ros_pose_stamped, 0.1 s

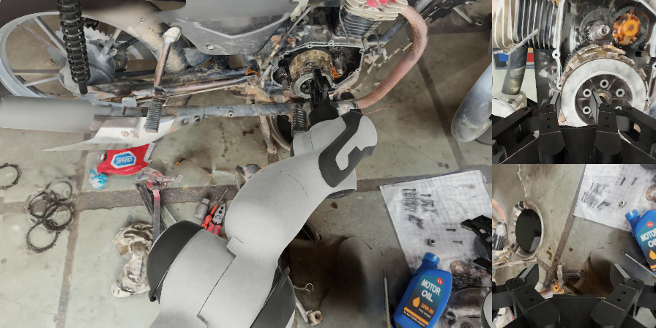R 291 -459 437, 55 10 -83, -75 -38 -55, 85. L 729 -167 452, 100 5 -1, -1 0 -100, 36. Camera 79 53 1233, 46 -3 -89, -3 -100 2
right_pose: {position: {x: 0.2906, y: -0.4594, z: 0.4367}, orientation: {x: -0.802, y: 0.520, z: -0.215, w: 0.201}}
right_gripper: {position: 0.0849}
left_pose: {position: {x: 0.7294, y: -0.1665, z: 0.4522}, orientation: {x: -0.515, y: 0.491, z: -0.484, w: 0.510}}
left_gripper: {position: 0.0362}

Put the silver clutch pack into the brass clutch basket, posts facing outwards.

right_pose: {position: {x: 0.2906, y: -0.4592, z: 0.4364}, orientation: {x: -0.802, y: 0.521, z: -0.215, w: 0.201}}
left_pose: {position: {x: 0.7435, y: -0.1726, z: 0.4475}, orientation: {x: -0.512, y: 0.489, z: -0.490, w: 0.509}}
left_gripper: {position: 0.0003}
